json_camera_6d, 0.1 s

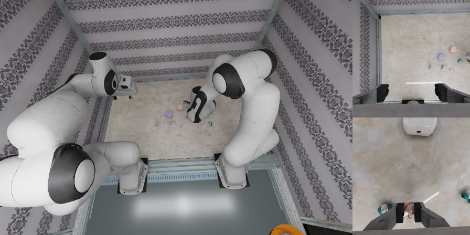R 142 -19 1086, 5 50 87, 87 40 -28, 15. L -306 -114 831, 3 48 88, 100 -4 -2, 78. Camera 981, -5 -49 -87
{"right": {"position": [0.142, -0.019, 1.086], "rotation": [0.482, -0.771, 0.415, 0.874, 0.396, -0.281], "gripper": 0.015}, "left": {"position": [-0.306, -0.114, 0.831], "rotation": [-0.026, -0.879, 0.476, 0.999, -0.039, -0.016], "gripper": 0.078}}

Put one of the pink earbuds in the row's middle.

{"right": {"position": [0.139, -0.013, 1.102], "rotation": [0.502, -0.764, 0.405, 0.864, 0.418, -0.282], "gripper": 0.011}, "left": {"position": [-0.306, -0.114, 0.831], "rotation": [-0.026, -0.879, 0.476, 0.999, -0.039, -0.016], "gripper": 0.078}}
